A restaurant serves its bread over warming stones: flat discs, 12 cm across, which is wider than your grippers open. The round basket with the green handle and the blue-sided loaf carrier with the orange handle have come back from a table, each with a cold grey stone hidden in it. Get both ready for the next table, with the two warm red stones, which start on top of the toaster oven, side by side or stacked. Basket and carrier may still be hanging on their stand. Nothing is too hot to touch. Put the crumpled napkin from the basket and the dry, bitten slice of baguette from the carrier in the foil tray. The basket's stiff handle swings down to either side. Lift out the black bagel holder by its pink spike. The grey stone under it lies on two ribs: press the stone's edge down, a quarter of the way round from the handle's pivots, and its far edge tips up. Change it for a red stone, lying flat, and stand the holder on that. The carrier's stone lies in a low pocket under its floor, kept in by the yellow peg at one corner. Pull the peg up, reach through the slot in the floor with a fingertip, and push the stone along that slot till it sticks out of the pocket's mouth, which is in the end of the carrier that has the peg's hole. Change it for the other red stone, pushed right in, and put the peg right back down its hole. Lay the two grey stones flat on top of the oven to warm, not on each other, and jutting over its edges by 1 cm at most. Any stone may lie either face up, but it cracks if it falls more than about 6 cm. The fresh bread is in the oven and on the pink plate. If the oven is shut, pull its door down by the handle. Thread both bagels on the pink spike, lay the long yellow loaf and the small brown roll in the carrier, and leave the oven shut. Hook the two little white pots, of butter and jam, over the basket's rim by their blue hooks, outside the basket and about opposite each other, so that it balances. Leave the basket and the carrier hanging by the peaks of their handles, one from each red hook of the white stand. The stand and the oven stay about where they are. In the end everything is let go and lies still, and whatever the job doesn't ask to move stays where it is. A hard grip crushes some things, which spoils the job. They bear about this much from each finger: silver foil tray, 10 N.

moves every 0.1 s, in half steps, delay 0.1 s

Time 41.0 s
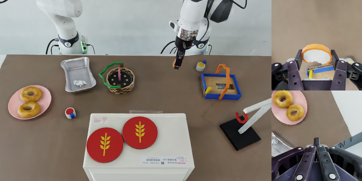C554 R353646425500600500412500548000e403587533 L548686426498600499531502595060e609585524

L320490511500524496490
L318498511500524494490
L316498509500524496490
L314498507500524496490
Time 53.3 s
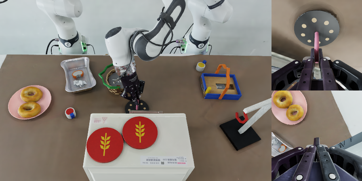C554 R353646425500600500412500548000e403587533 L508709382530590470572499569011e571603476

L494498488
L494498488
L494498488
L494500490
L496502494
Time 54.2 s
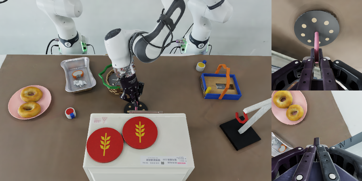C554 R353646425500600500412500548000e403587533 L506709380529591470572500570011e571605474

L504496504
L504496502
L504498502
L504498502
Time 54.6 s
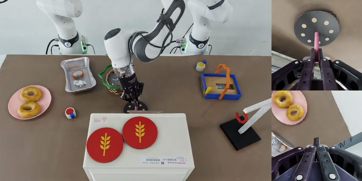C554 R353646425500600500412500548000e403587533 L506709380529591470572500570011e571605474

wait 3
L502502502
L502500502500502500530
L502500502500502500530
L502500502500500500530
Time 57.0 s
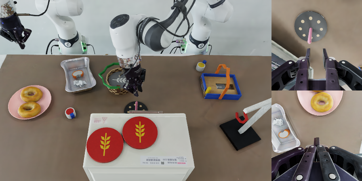C554 R386663422499600504400499498000e401589538 L508695387519598490555498584028e577600477

R696528525492422496500 L485512564549416547500
R694522521492420496500 L485510570549412545500
R692524519494420496500 L489508574549410543500
R684546517496418496500 L491504574547406541500
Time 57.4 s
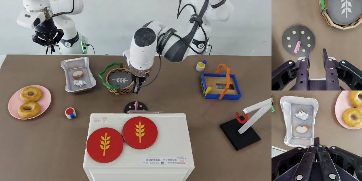C554 R416666423498600501410499457000e397590540 L506698395493598518518483597028e581599475

R678568513498418496500 L491502572545404537500
R664604509500418496500 L493502572545402535500
R652630505502418496500 L495502572547400533500
R636652504504420498500 L499502570550398529500
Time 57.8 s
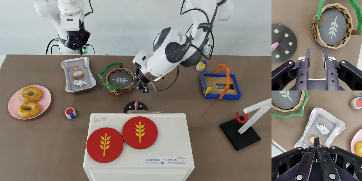C554 R447676424499600497442497419000e397587532 L504700406459585533475455586028e588595479

R626664506506422498500 L501502568550396527500
R612656506506430498500 L503500564552394523500
R600642506504436498500 L505500564552394523500
R574608505502452498500 L507496558548402519500
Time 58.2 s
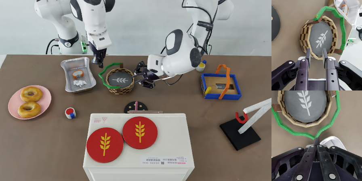C554 R464696424500600499473499404000e402585518 L502702414435571527450432554028e591591486

R552580503502464498500 L511496552546412517500
R524542500500478500500 L511490538536430513500
R508514498498488500500 L510486526526446508500
R500500496498494500500 L506482510516466506500
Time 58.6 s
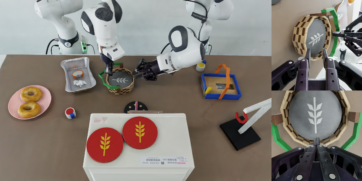C554 R473709425501600501491501400000e408585506 L503705423421560511441420512028e594588495

R498496498 L500480502508478504500
R496496498 L496480494504486504500
R494498500 L494482492502488504500
R494498500 L494482492502490502500
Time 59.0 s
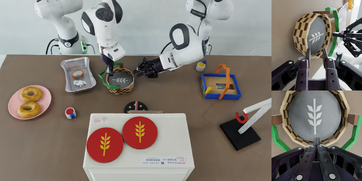C554 R473709425501600501493501400000e408585506 L504704424420559508442419507028e594587498

R494498500 L494484492502490502500
R494498500 L494484496502492502500
R494498500 L496488498
R494498500 L500492500
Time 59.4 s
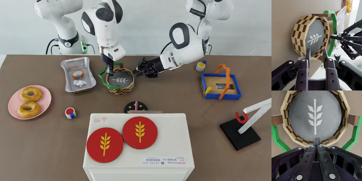C554 R473709425501600501493501400000e408585506 L503703423419558506442419504028e594587498

R494498500 L502498500
R494498500
R496498502
R496498504
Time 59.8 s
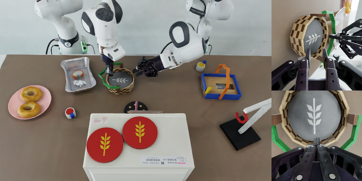C554 R473709424501600500493500400000e408585506 L503702423419558505442419503028e595587499

R498498504
R496500504
R496500504
R496502504
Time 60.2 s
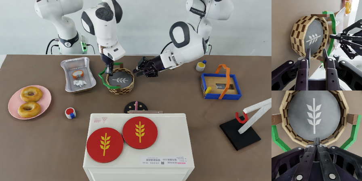C554 R472709425501600500493500400000e408585507 L504702423419558505442419503028e595587499

hold
hold
hold
hold
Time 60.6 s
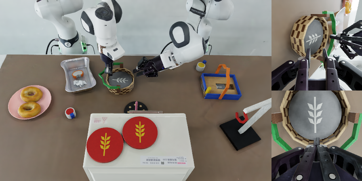C554 R472709425501600500493500400000e408585507 L504702423419558505442419503028e595587499

hold
R502512502 L492508502
R500526506 L484514502
R500542506 L478518504
R502556506 L474524502
R504560502 L480524498
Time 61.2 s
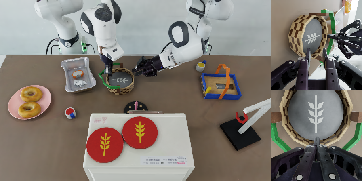C554 R471712426501600499493499400000e408585506 L502702424418558506443418503028e594587499

R506562498 L484522494
R506556494 L488516490
R506552494 L488514488
R504546492 L488512488
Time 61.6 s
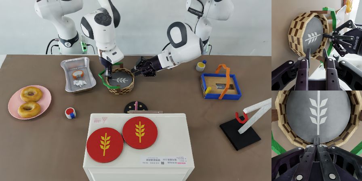C554 R471718427501600499494499400000e409585504 L501704425419558506442418502028e594587499

R504542494 L488512488
R504534496 L488510488
R504530496 L490508490
R504526496 L494504492
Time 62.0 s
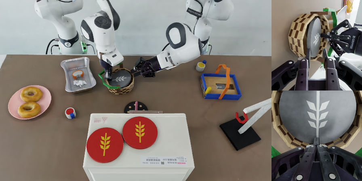C554 R470720426502600498494498400000e410586502 L500705424419558506442419503028e593587497

R504524496 L500500494
R504524496 L502498496
R504524496 L504496500
R504522496 L504496502
